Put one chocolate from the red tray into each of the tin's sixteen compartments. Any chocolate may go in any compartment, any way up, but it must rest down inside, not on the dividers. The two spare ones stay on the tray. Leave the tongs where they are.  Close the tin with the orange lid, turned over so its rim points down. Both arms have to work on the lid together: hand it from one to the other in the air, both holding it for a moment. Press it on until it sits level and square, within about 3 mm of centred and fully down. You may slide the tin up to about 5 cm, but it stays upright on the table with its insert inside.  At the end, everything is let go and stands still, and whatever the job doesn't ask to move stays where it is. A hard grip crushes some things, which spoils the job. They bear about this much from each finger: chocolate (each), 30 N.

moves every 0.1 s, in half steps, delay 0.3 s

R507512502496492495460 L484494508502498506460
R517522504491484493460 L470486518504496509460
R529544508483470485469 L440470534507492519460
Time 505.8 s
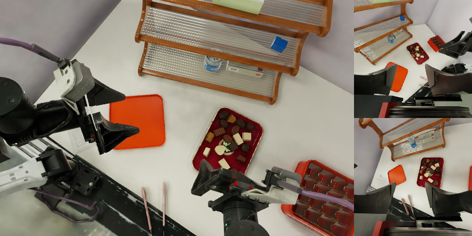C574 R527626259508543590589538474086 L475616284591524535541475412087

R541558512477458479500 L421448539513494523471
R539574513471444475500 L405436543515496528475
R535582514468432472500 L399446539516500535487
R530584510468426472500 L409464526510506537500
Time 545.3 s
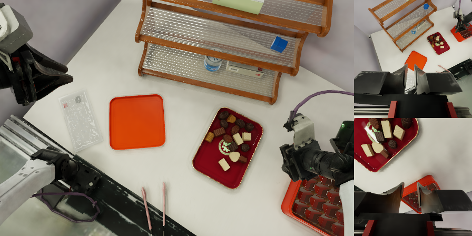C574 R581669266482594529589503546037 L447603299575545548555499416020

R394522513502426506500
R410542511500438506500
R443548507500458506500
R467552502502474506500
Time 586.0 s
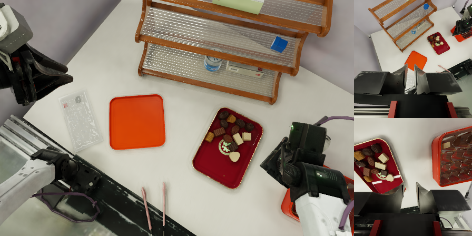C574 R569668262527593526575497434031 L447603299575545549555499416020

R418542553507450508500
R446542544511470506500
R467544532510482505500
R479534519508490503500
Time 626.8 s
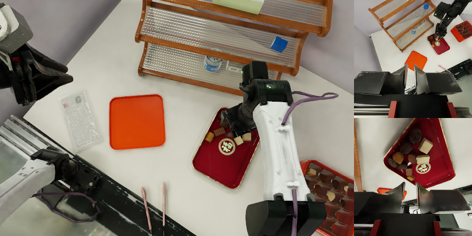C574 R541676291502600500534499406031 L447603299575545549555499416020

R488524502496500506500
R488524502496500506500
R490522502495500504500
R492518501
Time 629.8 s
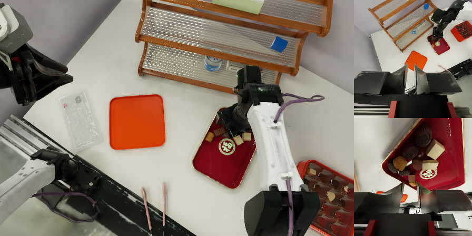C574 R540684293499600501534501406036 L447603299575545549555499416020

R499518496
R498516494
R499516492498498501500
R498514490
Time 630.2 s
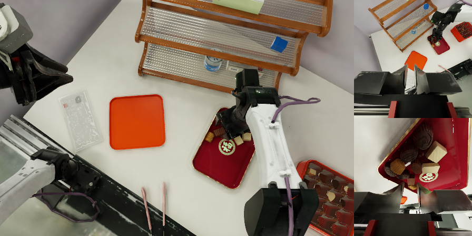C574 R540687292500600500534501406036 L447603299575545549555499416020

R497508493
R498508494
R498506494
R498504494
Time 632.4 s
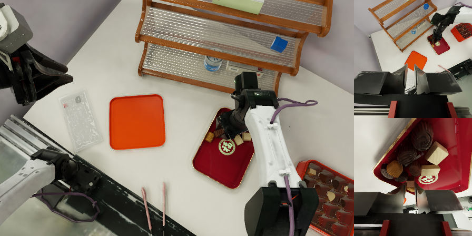C574 R539690291499600500535500406022 L447603299575545549555499416020

R501476502500500500504
R501452502
R520416486498508490500
R537388469495516482500
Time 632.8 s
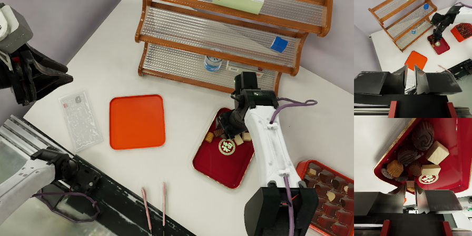C574 R539689292499600500535501406022 L447603299575545549555499416020

R578394429491526467500
R616398406493538455500
R647416386494544446500
R666436376493550443500
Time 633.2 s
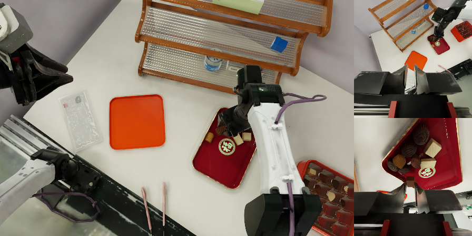C574 R540680291502600500534500406022 L447603299575545549555499416020

R676458378493552438500
R673470382491552439500
R669474383493550436500
R671472387496548435500
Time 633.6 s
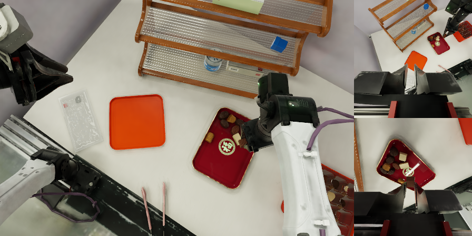C574 R556665277522597498517494402022 L447603299575545549555499416020

R674476384498548434500
R674480384498546434500
R674484386497546432500
R673488388497546431500
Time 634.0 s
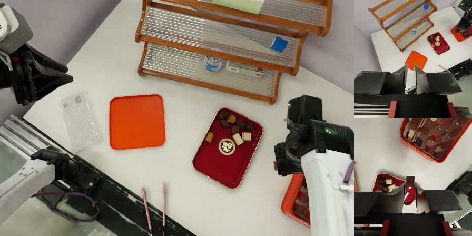C574 R577661260544589487494489401022 L447603299575545549555499416020

R671490387495546431500
R671488387497546431500
R652502400497536441500
R631516413497524452500
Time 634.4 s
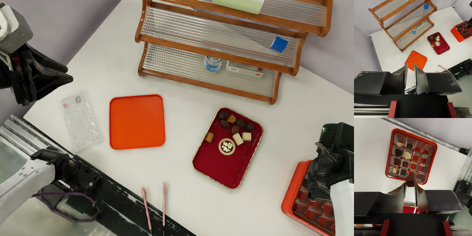C574 R599660243561575474470491405022 L447603299575545549555499416020

R590528444496512467500
R559534469497506475500
R538518487499502481500
R526510490496502484500
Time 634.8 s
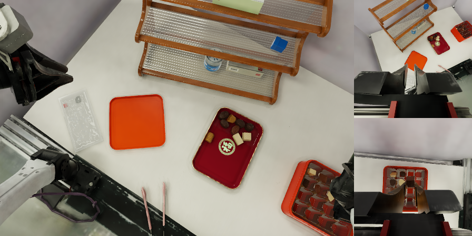C574 R619663228570561461453498412022 L447603299575545549555499416020

R518504486494504490500
R512502482492504490500
R511504479493506492500
R511504479491506493500
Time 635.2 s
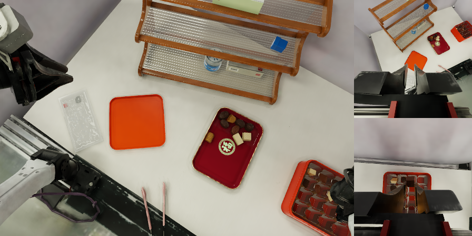C574 R623666228573558463453503412022 L447603299575545549555499416020

R507504480492504495500
R506504483494504496500
R504506488495504498500
R503504492
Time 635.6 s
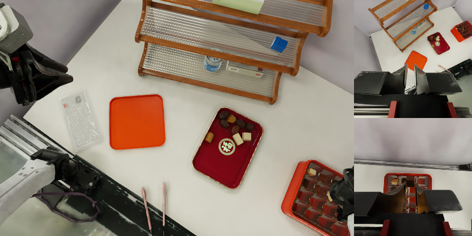C574 R624666228574556462453503412022 L447603299575545549555499416020

hold
hold
hold
hold
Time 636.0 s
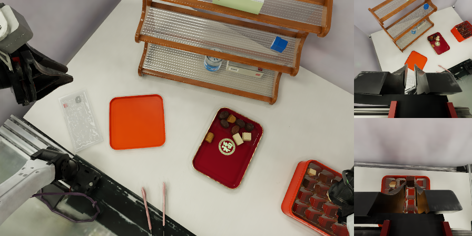C574 R624666226575553460451502413022 L447603299575545549555499416020

hold
R505512507506500498500
R511524511509502495500
R512536508509502496500
R507546502
R501544497503502501500
R498540501
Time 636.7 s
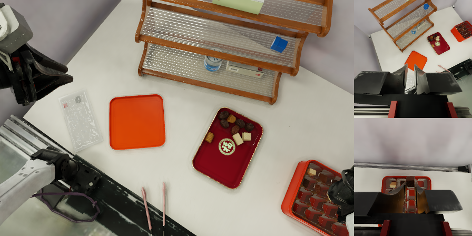C574 R625668226575553460451503413022 L447603299575545549555499416020

R497534503
R494532500503500501500
R494524500501500502500
R494520500
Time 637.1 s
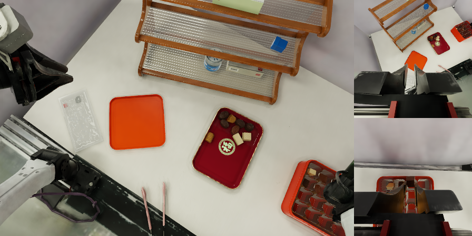C574 R626674225574553459450502413022 L447603299575545549555499416020

R496514501
R496510501
R496508501
R496508501
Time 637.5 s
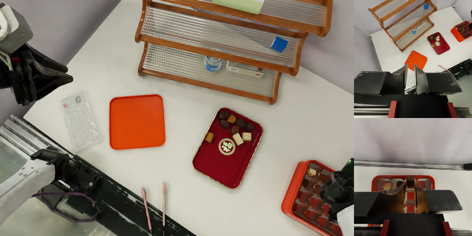C574 R625677225574553458450501413022 L447603299575545549555499416020

R496508500
R496506500
R496504501
R497502503
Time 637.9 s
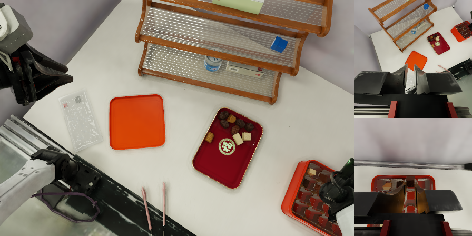C574 R625678225574553458450501413022 L447603299575545549555499416020

R498500505
hold
hold
R499500503501498502514
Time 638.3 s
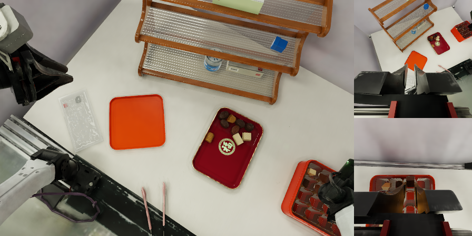C574 R625678224574553458450502414022 L447603299575545549555499416020

R499498503501498502506
R498488501
R499476503501498502495
R497454503
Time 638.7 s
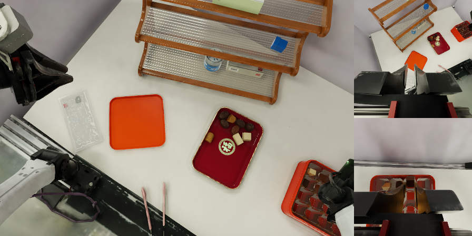C574 R625678225574553458449502414027 L447603299575545549555499416020

R496430506
R476412539503486507500
R455402571505474513500
R420426604502456523500
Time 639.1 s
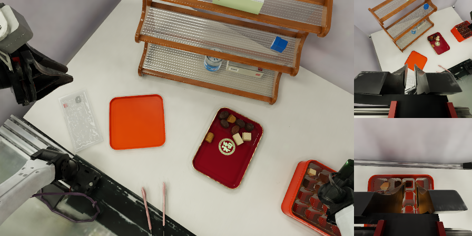C574 R624678224573553457450500414027 L447603299575545549555499416020

R396456619498444533500
R384482622494438539500
R384490622493436543500
R387494625493436543500
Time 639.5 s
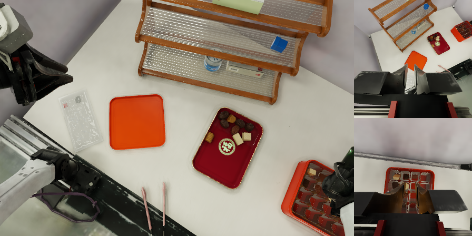C574 R619667235575557468461500408027 L447603299575545549555499416020

R386502627491434544500
R384508626491432544500
R380510628491430544500
R381508630493430543500
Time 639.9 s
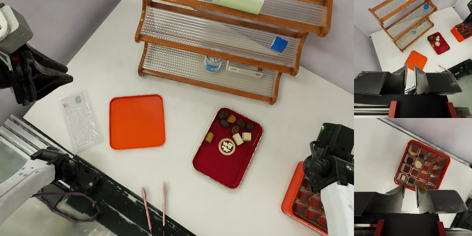C574 R603665254571570490490496401027 L447603299575545549555499416020

R379508630493430543500
R377510631493428543500
R375514627493428543500
R390532604494440534500
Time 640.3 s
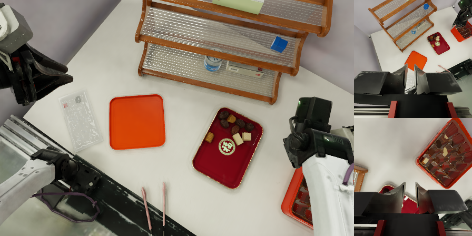C574 R587667274557582508522494403027 L447603299575545549555499416020

R407550581494452528500
R436556540495468519500
R462550523498480511500
R481522518503488507500
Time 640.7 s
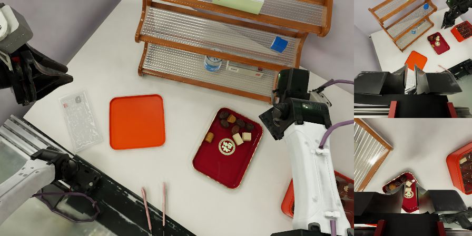C574 R572671293537591520550499413027 L447603299575545549555499416020

R487508516506490504500
R489502515504492505500
R489502511503492503500
R490502508501492504500
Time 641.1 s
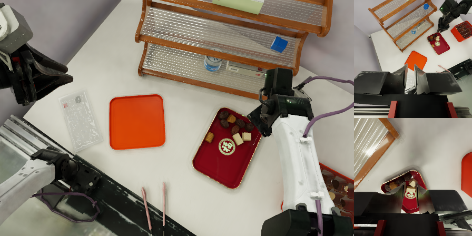C574 R568679295531593520556499417027 L447603299575545549555499416020

R490502508501494504500
R492502507501494502500
R493502505
R495500504
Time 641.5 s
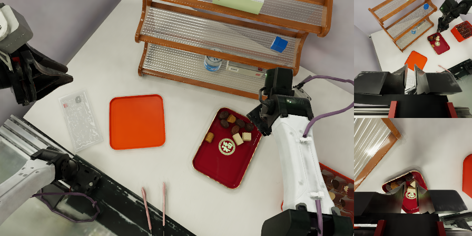C574 R567679296530593521557500418027 L447603299575545549555499416020

R495498504
R497498503
hold
hold
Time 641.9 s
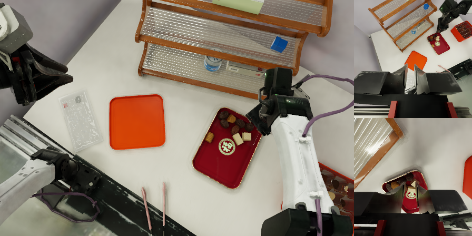C574 R567679297529593522559501419027 L447603299575545549555499416020

R501496502
R501496502
R501496504
R501496504
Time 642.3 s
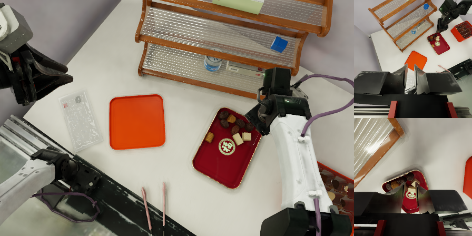C574 R566679297528593521559500420027 L447603299575545549555499416020

R501496502
R504504509504502500507
R504512516508502499507
R503522514506502500505
R503532507
R500540496
R499546487
R499544487494502500500
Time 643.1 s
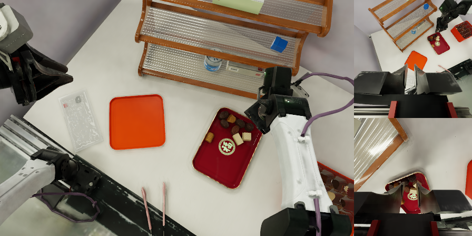C574 R566679299529592525559504420033 L447603299575545549555499416020

R499540487
R499534487
R499532485494502500500
R500530483494502500500
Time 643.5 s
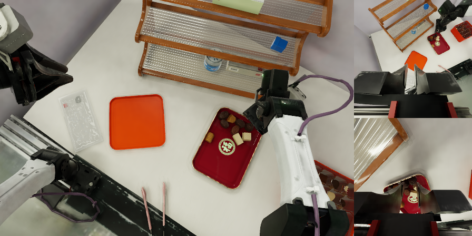C574 R566683300529592525559503420033 L447603299575545549555499416020

R500528483494502500500
R498524484494502500500
R500522483494502500500
R499520485
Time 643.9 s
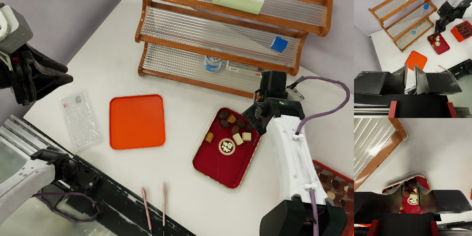C574 R566685299529593525559503420033 L447603299575545549555499416020

R499520485
R499518485
R499516485
R500512489
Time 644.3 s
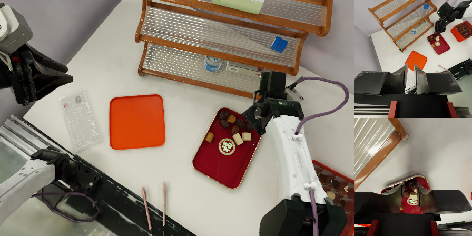C574 R566686299529593524559503420033 L447603299575545549555499416020

R500506496
hold
hold
hold
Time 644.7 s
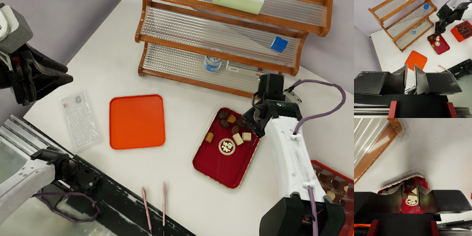C574 R566688297529593522559501419033 L447603299575545549555499416020

R502498499500500500494
R502498499500500500494
R502498499500500500488
R502498499500500500489
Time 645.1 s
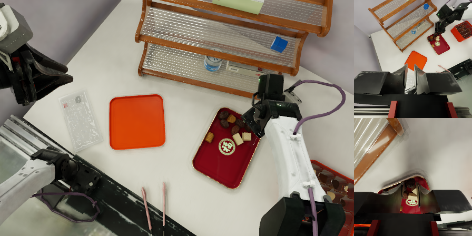C574 R566688297529593522559501419033 L447603299575545549555499416020

R502498499500500500491
R502500499500500500492
R502498499500500500494
R502498499500500500494
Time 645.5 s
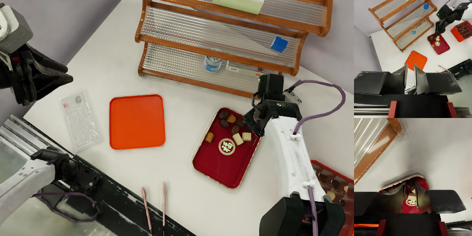C574 R566688297529593522559501419025 L447603299575545549555499416020

R502476499500500500504
R500454500
R510416487500496500500
R521378477502490499500
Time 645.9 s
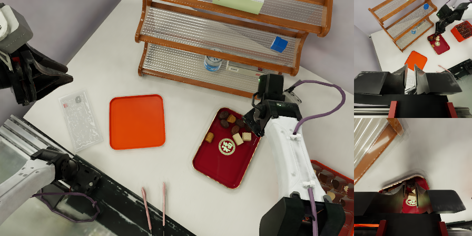C574 R566688297529593522559501419025 L447603299575545549555499416020

R550372446504484500500
R575372415506478500500
R599388391509476501500
R606418375506474500500
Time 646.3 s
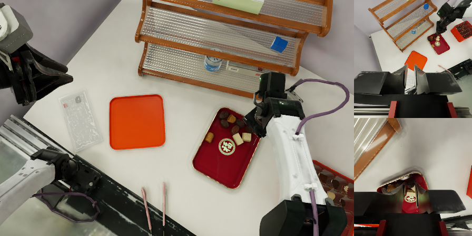C574 R566684295528594519560498420025 L447603299575545549555499416020

R598442383505470502500
R591454392507466502500
R589458397509464501500
R591458396511462500500
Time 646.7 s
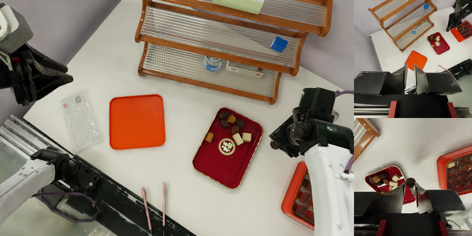C574 R581670277527594521564499423025 L447603299575545549555499416020

R593460396511462500500
R593462398512460498500
R593472396510460498500
R590478395510458498500
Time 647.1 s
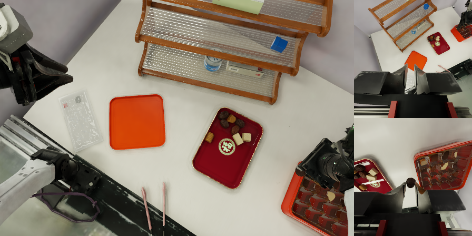C574 R596667258523595522571500430025 L447603299575545549555499416020

R575498411510462498500
R557516426510466498500
R528528461510472498500
R514528492512476498500
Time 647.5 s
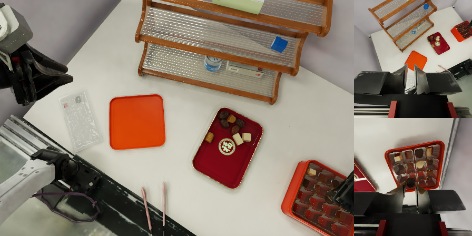C574 R612665239520595525578500437025 L447603299575545549555499416020

R508510516513482495500
R508498521513486495500
R507492519511490496500
R504492516510492498500
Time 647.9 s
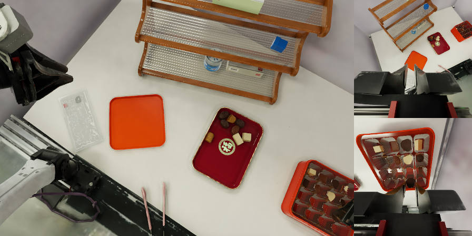C574 R617671230516595526582501443025 L447603299575545549555499416020

R501492515510492498500
R501492513509494501500
R500492511509494501500
R501492508506496500500
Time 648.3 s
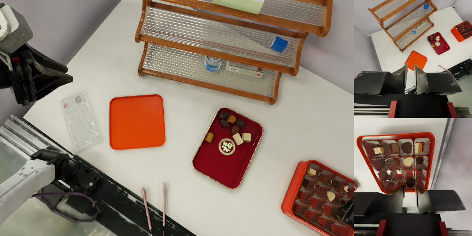C574 R618671231517595528584501445025 L447603299575545549555499416020

R500494506
R503494501
R502494499
R502494499
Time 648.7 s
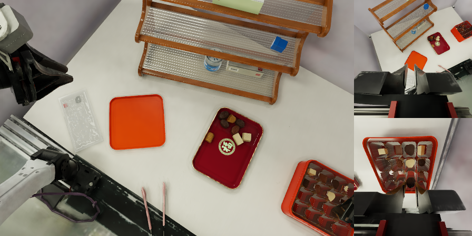C574 R617671232516594531585503448025 L447603299575545549555499416020

R501496497
R501496497
R501496497
R502496499
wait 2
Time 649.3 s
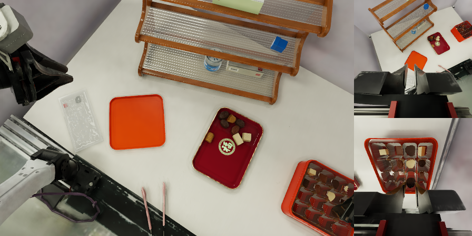C574 R617671233516593532586503449025 L447603299575545549555499416020

hold
R508508503501500497500
R514516509502500495500
R513524510
R507534508
R501538504498498501500
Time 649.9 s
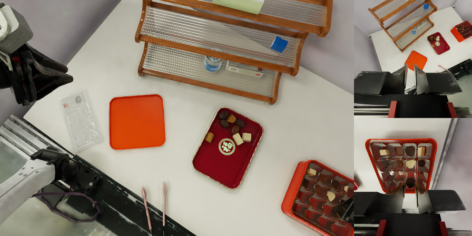C574 R618671233517593533586503449025 L447603299575545549555499416020

R499540503
R496538501495498504500
R494538500496500506500
R493536498494500507500
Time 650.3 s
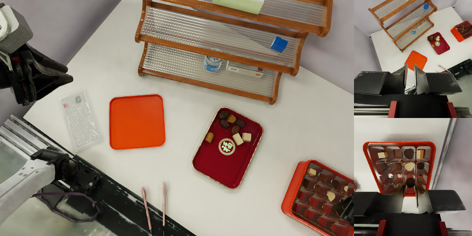C574 R619673234519592534586501449025 L447603299575545549555499416020

R492536497494500507500
R493532498494498507500
R493528498494498507500
R495526498496498506500
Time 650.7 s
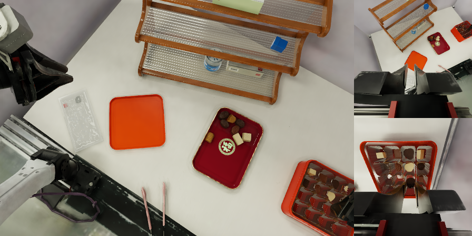C574 R619675234519592534586501449025 L447603299575545549555499416020

R495524498496500506500
R494524500496500506500
R494522500496500506500
R496516500
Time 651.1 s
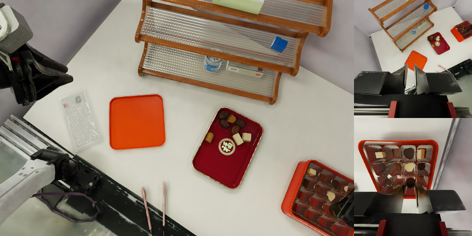C574 R619676233518592534586502449025 L447603299575545549555499416020

R499506498
hold
hold
R500498500500500500514
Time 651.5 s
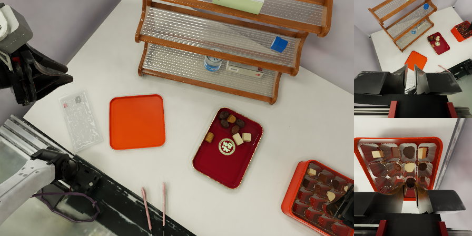C574 R618678233516593532586503449025 L447603299575545549555499416020

R500498500500500500506
R500488500
R500476500500500500495
R498454501
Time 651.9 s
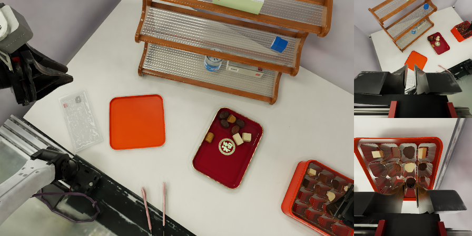C574 R618678233516593532586503449031 L447603299575545549555499416020

R497430503
R474414533501516497500
R450406560502532495500
R414424589502552495500
